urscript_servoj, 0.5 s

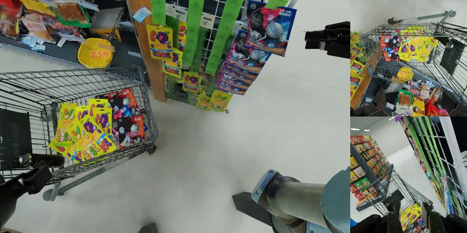R joints 34 -91 92 -33 -33 -302, 470 -363 1171, 45 85 -29, 71 -53 -46, 36. L joints 72 -127 111 -103 -83 -15, 371 362 1172, 49 -2 -87, 0 100 -2, 88. Camera 253 59 1717, 24 -8 -97, -31 -95 0
servoj([0.5891, -1.5951, 1.6062, -0.5799, -0.5792, -5.2731]) # right
rq_move(150) # right
servoj([1.2621, -2.2200, 1.9444, -1.8032, -1.4453, -0.2660]) # left
rq_move(0) # left

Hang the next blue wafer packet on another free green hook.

servoj([0.8648, -1.6094, 1.6070, -0.8515, -0.6572, -4.9555]) # right
